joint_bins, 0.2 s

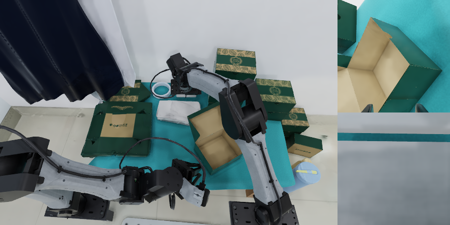R joints 33 138 113 -41 18 28, 498 -55 41, 49 -6 -87, -1 -100 6, 83. L joints -83 90 37 22 -22 48, 108 -94 110, 46 -74 -49, -64 11 -76, 30. Camera -84 -34 738, 54 6 -84, 6 -100 -4

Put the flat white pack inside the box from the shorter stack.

135 114 124 119 136 131 203 128 128 128 128 128 128 78
